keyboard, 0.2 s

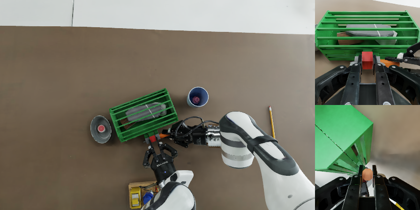R 52 831 12, -92 38 5, 25 69 -68, 19. L 5 801 -19, -30 55 78, 93 0 36, 22. Camera 875, 2 99 15, 100 -2 0

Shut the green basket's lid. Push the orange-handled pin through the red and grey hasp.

R> d6 r1 w4 e1 x15 L> a4 r6 w4 i1 q1 x18
